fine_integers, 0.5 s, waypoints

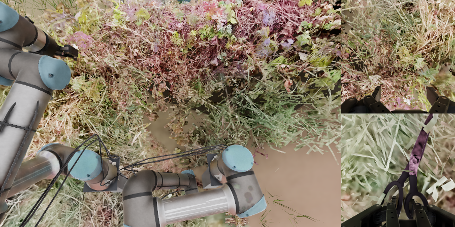R -169 -58 274, 0 0 -100, 100 -8 0, 28. L 378 378 1091, 47 2 -88, -2 100 2, 88. Camera -190 -21 1624, 49 -3 -87, -5 -100 1
-16889,-5796,27360,23082,21255,5,2770,37768,37815,109133,-187,26574,280,8750

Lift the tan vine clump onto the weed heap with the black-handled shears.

-16892,-5784,26811,23137,21207,14,47,37769,37814,109133,-188,26574,280,8759
